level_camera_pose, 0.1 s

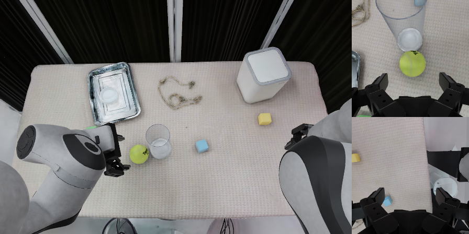R 270 571 113, -3 100 -4, -13 -5 -99, 85. L -156 771 197, 42 89 16, 27 5 -96, 85. Camera 875, 1 92 38, 100 -1 0
R567643278497600496487495401085 L461693299542589516527505404085

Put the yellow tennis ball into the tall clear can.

L462694300544588516527504404085
